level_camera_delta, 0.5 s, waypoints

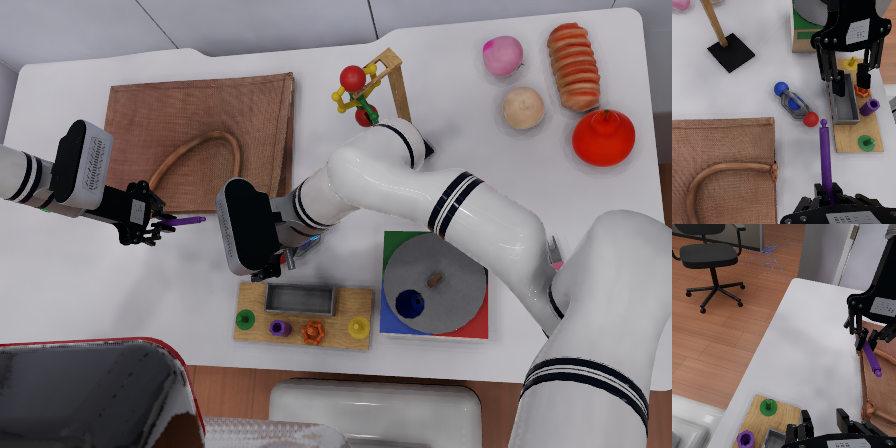R -280 676 147, -69 72 -11, -25 -9 96, 30. L -408 673 203, 35 94 -2, -5 0 -100, 9. Camera 831, -21 94 26, 98 22 0

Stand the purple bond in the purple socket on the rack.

R467467542489529527499 L499501501500500500491
